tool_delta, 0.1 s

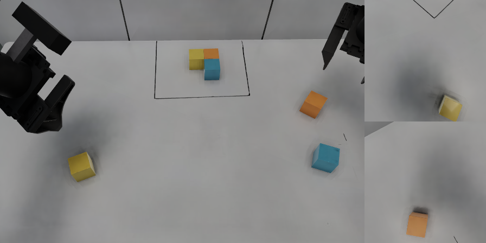R 320 428 412, 16 91 39, 88 5 -48, 74. L -260 407 302, 25 88 40, 73 10 -68, 74. Camera 571, -2 82 57, 100 3 0

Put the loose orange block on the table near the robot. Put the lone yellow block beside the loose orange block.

R486500535489486512500 L475527527481487521500
